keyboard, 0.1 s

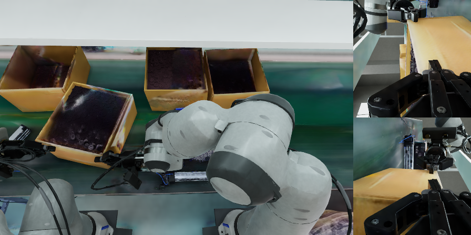R -291 795 254, -99 16 4, -16 -99 6, 0. L -486 796 298, 99 12 9, -11 99 -3, 1. Camera 942, 3 87 50, 100 -3 0

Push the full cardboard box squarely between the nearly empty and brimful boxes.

R> w2 L> w1 x1
